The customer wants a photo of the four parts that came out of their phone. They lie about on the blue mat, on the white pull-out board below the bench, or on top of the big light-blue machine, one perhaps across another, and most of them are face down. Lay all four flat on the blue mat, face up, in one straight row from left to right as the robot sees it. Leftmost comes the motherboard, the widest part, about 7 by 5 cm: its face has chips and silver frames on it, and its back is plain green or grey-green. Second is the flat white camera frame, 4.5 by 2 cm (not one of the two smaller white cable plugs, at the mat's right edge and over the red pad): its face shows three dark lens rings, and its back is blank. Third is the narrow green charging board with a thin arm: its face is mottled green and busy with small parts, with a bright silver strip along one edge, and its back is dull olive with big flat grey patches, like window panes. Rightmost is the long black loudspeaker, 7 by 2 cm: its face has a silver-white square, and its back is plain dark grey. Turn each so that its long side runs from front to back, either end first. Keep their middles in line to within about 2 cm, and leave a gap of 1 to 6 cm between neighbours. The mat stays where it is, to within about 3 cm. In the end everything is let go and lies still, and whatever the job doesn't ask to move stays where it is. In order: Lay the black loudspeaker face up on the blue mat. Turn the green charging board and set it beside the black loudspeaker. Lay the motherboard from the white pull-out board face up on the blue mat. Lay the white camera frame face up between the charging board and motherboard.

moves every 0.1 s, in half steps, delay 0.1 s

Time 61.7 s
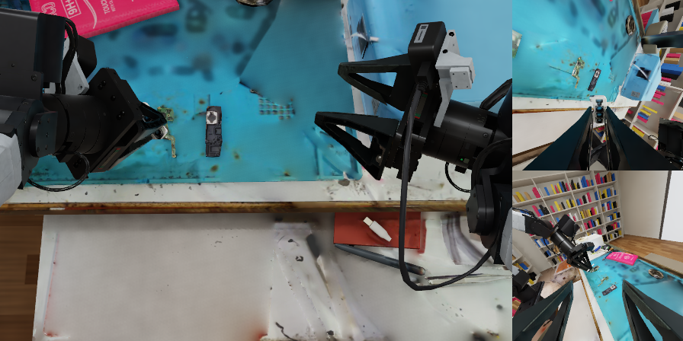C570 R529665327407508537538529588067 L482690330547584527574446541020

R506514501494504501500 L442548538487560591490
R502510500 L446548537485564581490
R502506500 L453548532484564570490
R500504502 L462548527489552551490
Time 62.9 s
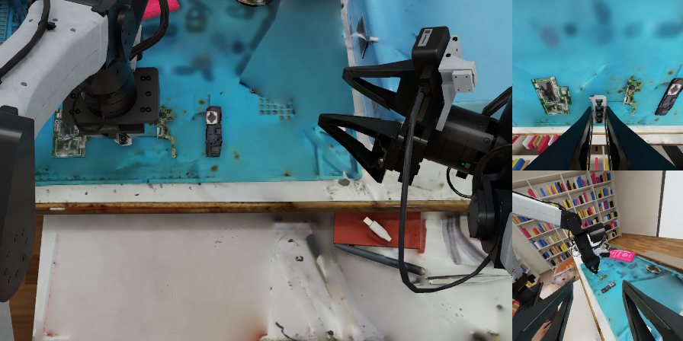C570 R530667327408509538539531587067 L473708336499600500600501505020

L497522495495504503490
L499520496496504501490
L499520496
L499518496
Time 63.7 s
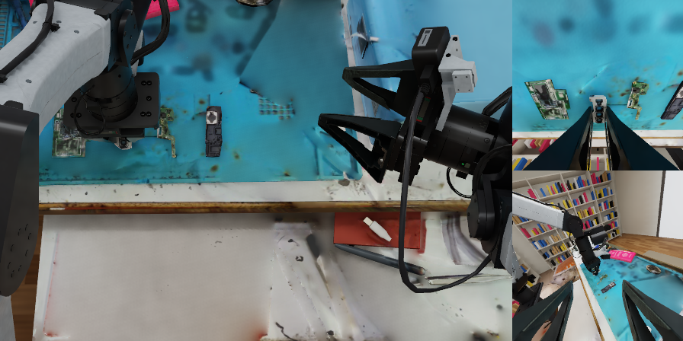C570 R530667327408509538539531587067 L473711335498600498600502503020

hold
hold
hold
hold
L500498500500500500520
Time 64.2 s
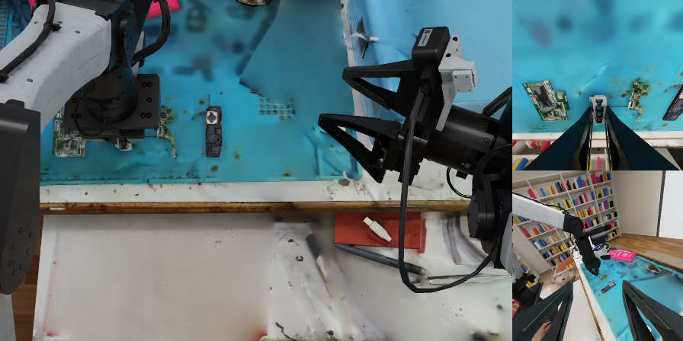C570 R530667327408509538539531587067 L473711335498600498600502503020

L500498500500500502520
L503478510504500501513
L505460519508500499500
L503428510508500499500
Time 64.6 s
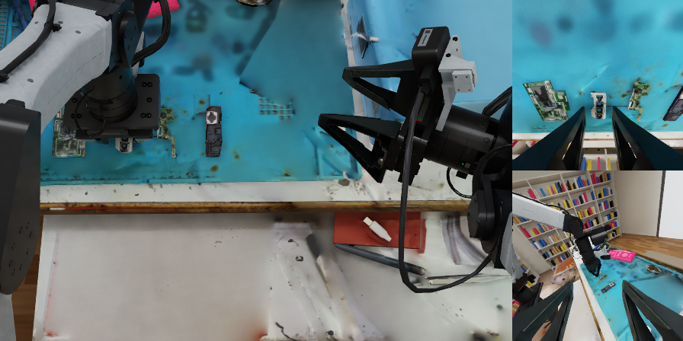C570 R530667327408509538539531587067 L473711335498600498600503502038

L500398502508500497500
L491372460508500497514
L484354429513500496514
L482378425515500496513
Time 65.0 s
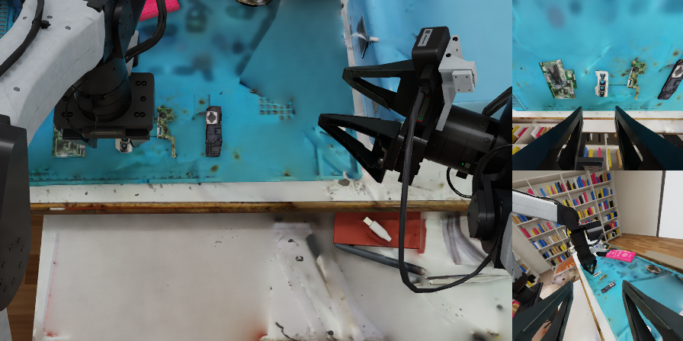C570 R530667327408509538539531587067 L471697328497600495600503502052

L484420429508500497507
L490462456
L495480475
L499482490
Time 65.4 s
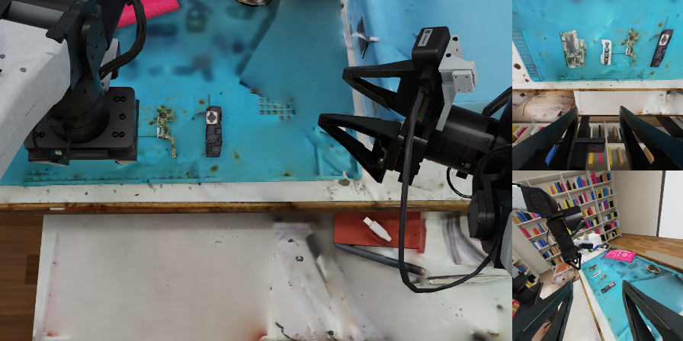C570 R530667327408509538539531587067 L469690319497600496600503502058

L501480494
L501480494
L501480494
L501482496
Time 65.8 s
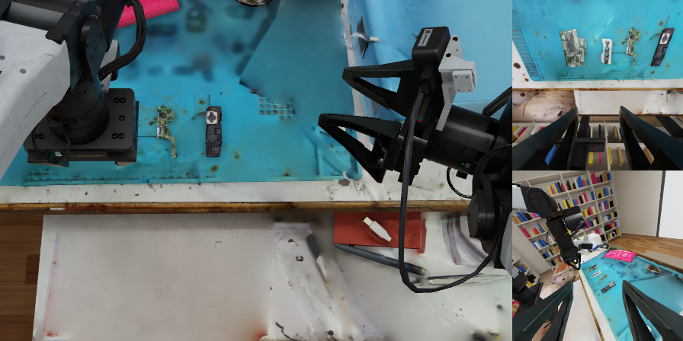C570 R530667327408509538539531587067 L469689319497600498600503502058

L501488496
L500496498
hold
hold
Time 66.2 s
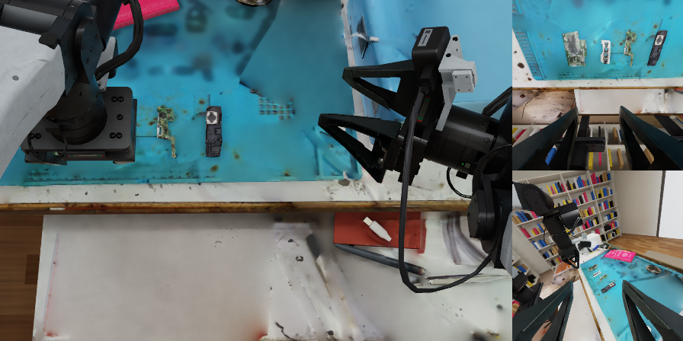C570 R530667327408509538539531587067 L469687319498600499600502502058

hold
hold
hold
hold
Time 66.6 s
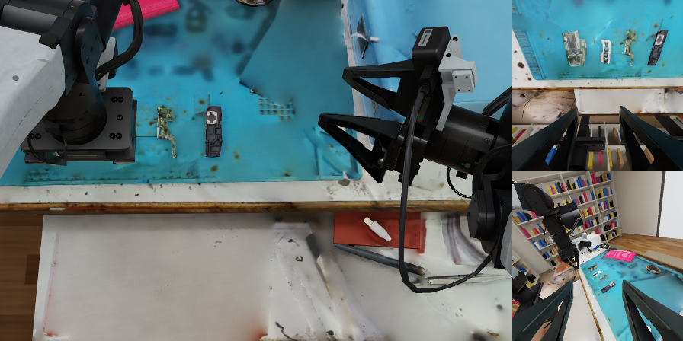C570 R530667327408509538539531587067 L469687319498600499600502502058

hold
hold
hold
hold
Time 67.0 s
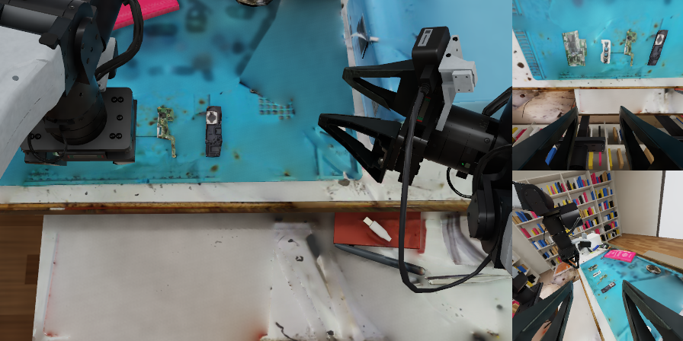C570 R530667327408509538539531587067 L469687319498600499600502502058

hold
hold
hold
hold
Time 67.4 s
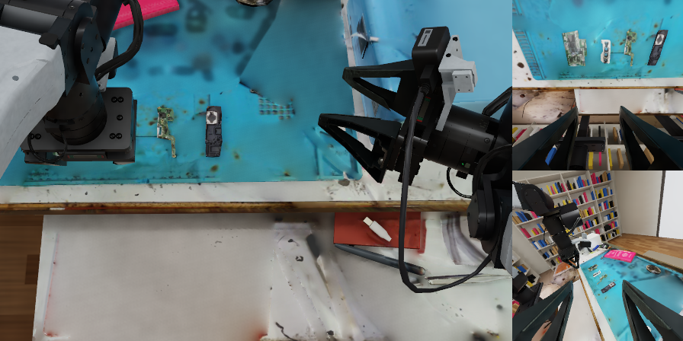C570 R530667327408509538539531587067 L469687319498600499600502502058

done
